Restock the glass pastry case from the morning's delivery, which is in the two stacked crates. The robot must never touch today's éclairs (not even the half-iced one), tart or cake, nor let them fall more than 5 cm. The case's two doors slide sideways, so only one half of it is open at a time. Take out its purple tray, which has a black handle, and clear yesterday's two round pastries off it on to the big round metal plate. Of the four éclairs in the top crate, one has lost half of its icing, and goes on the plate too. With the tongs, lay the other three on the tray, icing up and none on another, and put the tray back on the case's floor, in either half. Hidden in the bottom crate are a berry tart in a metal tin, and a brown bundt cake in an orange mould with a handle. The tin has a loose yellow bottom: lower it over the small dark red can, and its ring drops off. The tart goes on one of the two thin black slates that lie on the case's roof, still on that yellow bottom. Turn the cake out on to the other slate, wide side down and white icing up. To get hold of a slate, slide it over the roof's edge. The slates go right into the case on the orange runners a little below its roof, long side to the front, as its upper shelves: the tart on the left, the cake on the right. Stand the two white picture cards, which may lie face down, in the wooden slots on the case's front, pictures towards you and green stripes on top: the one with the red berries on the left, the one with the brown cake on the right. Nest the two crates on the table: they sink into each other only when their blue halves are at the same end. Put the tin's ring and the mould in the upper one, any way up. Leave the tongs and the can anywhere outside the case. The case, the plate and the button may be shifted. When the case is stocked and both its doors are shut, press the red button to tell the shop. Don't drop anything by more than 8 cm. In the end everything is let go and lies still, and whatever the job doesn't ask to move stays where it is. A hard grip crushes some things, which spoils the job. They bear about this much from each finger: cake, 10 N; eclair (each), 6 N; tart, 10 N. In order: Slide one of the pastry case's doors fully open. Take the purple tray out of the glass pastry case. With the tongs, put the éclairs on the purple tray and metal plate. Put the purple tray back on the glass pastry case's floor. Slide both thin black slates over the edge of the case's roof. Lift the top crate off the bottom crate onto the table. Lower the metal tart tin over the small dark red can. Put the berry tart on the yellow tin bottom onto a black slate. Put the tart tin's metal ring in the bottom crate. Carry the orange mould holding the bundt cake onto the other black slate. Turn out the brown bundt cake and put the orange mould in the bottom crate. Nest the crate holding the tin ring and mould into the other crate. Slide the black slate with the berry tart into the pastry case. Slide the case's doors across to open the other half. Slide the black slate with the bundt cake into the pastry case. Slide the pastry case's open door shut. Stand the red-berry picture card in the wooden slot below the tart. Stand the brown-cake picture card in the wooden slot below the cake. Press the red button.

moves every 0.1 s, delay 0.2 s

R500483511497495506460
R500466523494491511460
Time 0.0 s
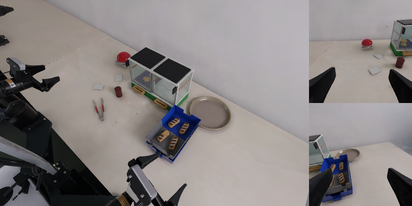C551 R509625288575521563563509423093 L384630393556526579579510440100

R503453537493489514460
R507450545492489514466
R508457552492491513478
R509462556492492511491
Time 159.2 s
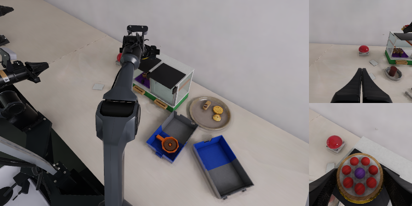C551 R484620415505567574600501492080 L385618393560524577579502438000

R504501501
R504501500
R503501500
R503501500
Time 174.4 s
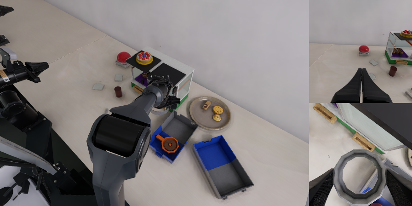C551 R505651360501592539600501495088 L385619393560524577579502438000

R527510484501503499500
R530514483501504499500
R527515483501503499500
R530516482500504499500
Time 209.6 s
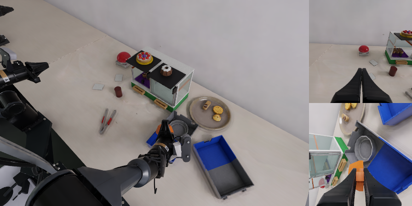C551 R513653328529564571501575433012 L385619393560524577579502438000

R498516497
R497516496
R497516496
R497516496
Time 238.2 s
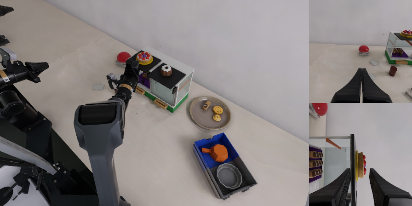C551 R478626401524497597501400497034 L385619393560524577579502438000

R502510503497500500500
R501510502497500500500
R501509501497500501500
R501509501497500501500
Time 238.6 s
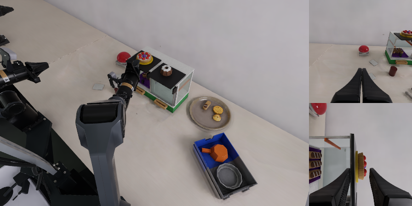C551 R479626403524497597500400497034 L385619393560524577579502438000

R501509501497500501500
R501507501
R501505501
R501502500
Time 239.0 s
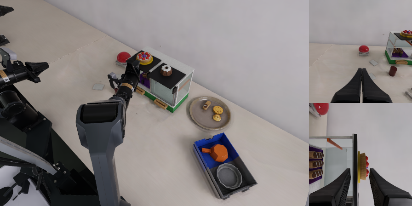C551 R479628403524499597501400499034 L385619393560524577579502438000

hold
hold
hold
R500500500500500500466
R500500500500500500466
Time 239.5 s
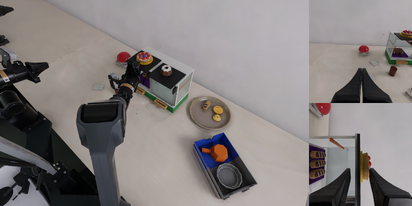C551 R479628403524500597501400500027 L385619393560524577579502438000

R500500500500499500480
hold
hold
hold
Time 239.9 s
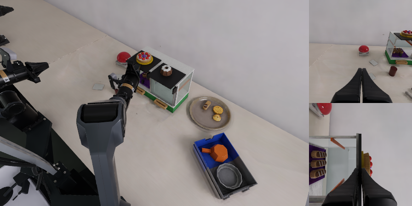C551 R479629403524500597501400500005 L385619393560524577579502438000

hold
hold
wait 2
R491497493
R483494486
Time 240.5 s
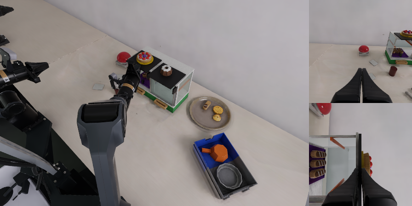C551 R479629403524500597501400500005 L385619393560524577579502438000

R477495479499501501496
R470495475
R468495474
R468495473500501500496
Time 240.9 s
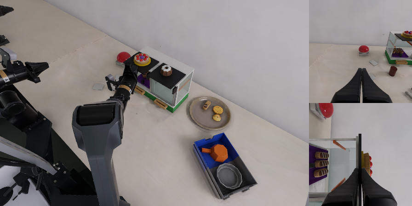C551 R474628398524502597503400502005 L385619393560524577579502438000

R469496473
R470497472499500500496
R481507478498498501496
R491515484496496502496
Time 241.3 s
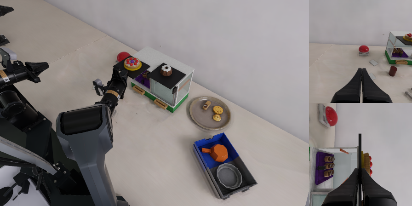C551 R463628390523504597504400503005 L385619393560524577579502438000

R497520489496496503496
R500519493496496503496
R502512498498496501496
R503509500499497500496
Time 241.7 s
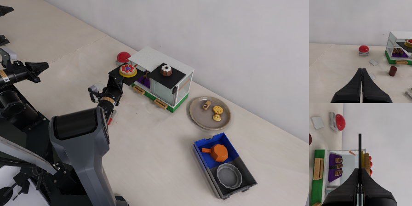C551 R461634385519510598508401509005 L385619393560524577579502438000

R502508500
R501505499
R502503500
R504501501501499498496
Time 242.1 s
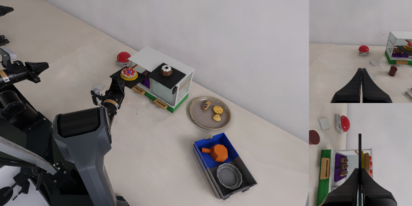C551 R462637385517512598510401511005 L385619393560524577579502438000

R506501502
R506501502
R503500501
R501497500
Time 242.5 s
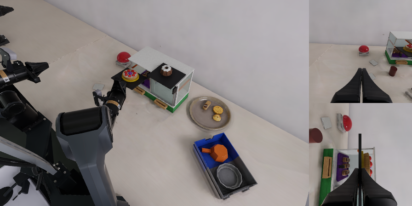C551 R464639385517513598510401512005 L385619393560524577579502438000

R500495500502499498496
R500495500503500498496
R500495500503500498496
R499495500502500498496
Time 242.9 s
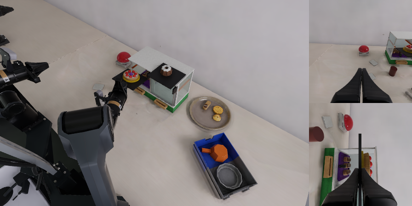C551 R464640385516513598510401512005 L385619393560524577579502438000

R499495500
R499496500
R499497500
R500497500
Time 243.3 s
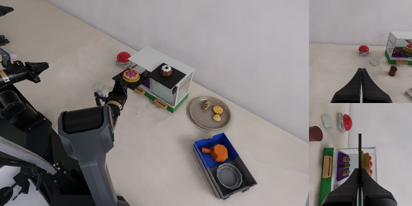C551 R465639385516512598509401511005 L385619393560524577579502438000

hold
hold
hold
R500500502
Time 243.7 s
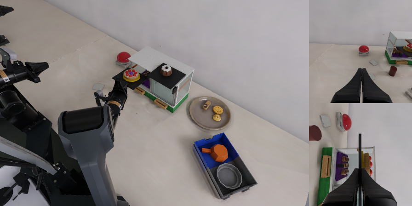C551 R465639385517512598508401510005 L385619393560524577579502438000

R500500503500500499496
R502500507
R505500510
R507500510
R508501508
R507504505
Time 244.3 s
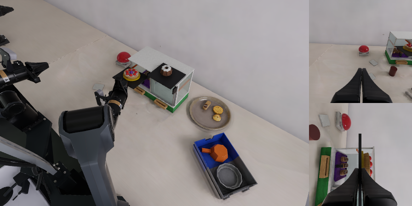C551 R466638387517510598506401509005 L385619393560524577579502438000

R506505503
R504505506500503501496
R502505509500506502496
R502505513501507501496
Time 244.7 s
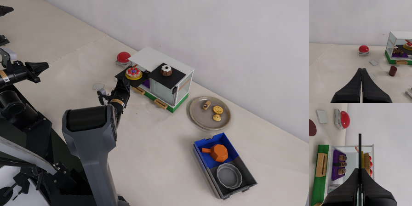C551 R468639388518510598506401509005 L385619393560524577579502438000

R504502514501507501496
R507502515502505500496
R509502516502503499496
R512503518503502499496
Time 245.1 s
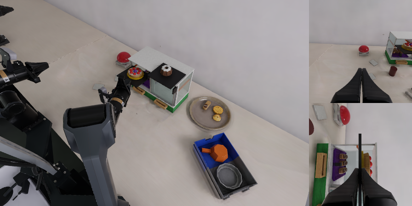C551 R469640392523509597506401508005 L385619393560524577579502438000

R515503520503501499496
R516502521504500498496
R517501522504500498496
R516501522504500498496
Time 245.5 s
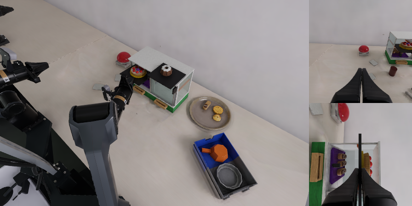C551 R473642397524507597503400506005 L385619393560524577579502438000

R516501522504500499496
R516501521504500499496
R515500520503500500496
R511500514
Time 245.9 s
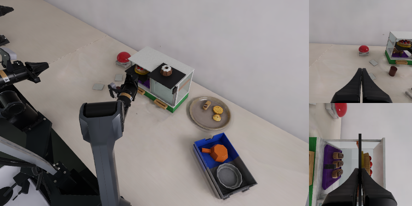C551 R477643403525503597501400503005 L385619393560524577579502438000

R509500513
R508501513501500501496
R508502513
R507502510
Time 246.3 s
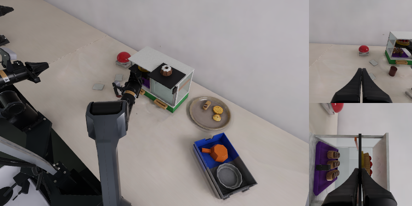C551 R481643407525500597499400500005 L385619393560524577579502438000

R507502509
R506502509
R506502510
R507502510
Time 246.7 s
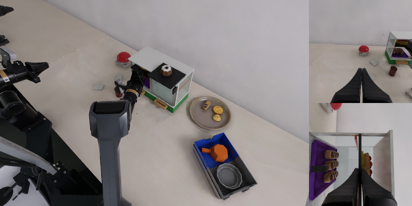C551 R483643409525500597499400500005 L385619393560524577579502438000

R506502509
R504501506
R502501504
R501501503
